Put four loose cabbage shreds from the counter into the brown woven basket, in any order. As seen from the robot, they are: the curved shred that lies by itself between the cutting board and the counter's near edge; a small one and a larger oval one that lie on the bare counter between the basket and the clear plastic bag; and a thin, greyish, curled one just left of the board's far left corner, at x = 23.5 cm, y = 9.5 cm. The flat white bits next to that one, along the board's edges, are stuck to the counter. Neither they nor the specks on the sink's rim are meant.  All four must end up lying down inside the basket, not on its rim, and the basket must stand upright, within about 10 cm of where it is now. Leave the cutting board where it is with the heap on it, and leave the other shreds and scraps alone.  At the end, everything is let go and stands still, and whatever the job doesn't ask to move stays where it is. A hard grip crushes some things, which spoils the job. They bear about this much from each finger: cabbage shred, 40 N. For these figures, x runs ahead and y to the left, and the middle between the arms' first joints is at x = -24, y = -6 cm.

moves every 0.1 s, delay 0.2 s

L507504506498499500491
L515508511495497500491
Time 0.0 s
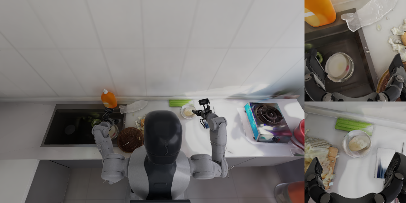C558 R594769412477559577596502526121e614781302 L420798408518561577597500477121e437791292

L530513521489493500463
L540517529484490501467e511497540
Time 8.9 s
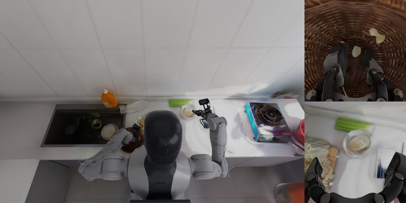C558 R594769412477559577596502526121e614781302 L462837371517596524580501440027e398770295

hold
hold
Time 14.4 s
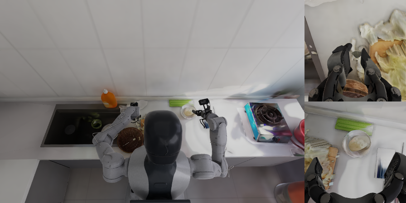C558 R594769412477559577596502526121e614781302 L463825419499596526600500502015e414761338

L499499501
L499499501
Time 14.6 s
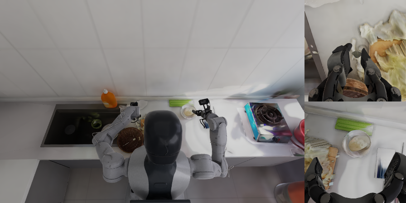C558 R594769412477559577596502526121e614781302 L463825419499596527600500502015e413761338

L499499501
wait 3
L498490493500502500500
L496481486500505500500
L492472471502513500500
L490467457502519499500
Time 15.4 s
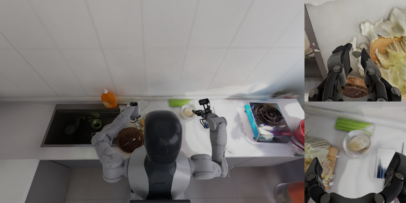C558 R594769412477559577596502526121e614781302 L462821416500596526600501499015e410759337

L486478444502524499500e450475462
L484490439503527499500e450470453
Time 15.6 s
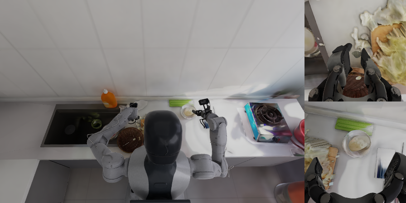C558 R594769412477559577596502526121e614781302 L460814407504596528599500485015e402756332

L481503434502527500500
L482509434502526499500
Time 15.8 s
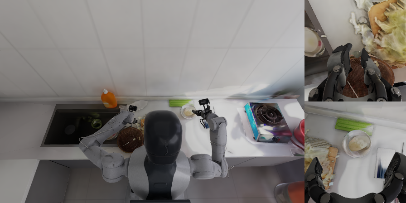C558 R594769412477559577596502526121e614781302 L458811395511595529594500465015e393750322

L485527444501523499500
L487543454501520500500
